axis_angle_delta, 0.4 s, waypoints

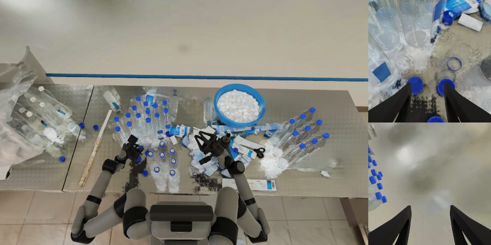R 387 -80 311, 53 77 34, -4 -38 92, 46. L 424 245 69, 62 -48 -62, -57 -82 6, 39. Camera -90 3 1229, 51 -1 -86, 1 -100 2

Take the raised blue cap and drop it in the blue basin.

right rotation: 0.28 0.10 0.95 0.1; gripper: 4.5
left position: -0.6 2.1 -3.1; rotation: 0.48 -0.19 0.86 7.2; gripper: 4.0
